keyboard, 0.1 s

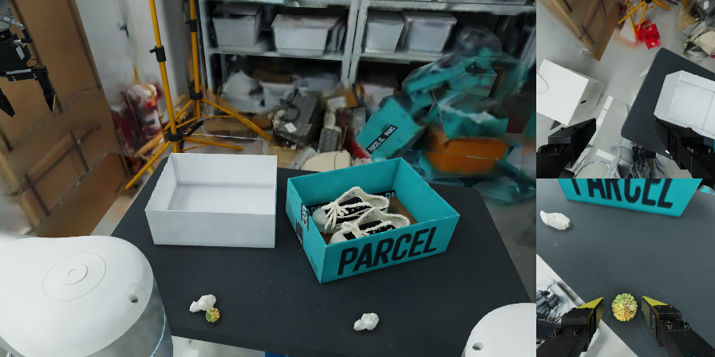R 490 808 358, -23 88 41, 88 0 48, 51. L -579 405 775, 3 100 1, 96 -3 28, 84. Camera 830, 0 63 78, 100 0 0

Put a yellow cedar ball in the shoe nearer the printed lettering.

R> x7
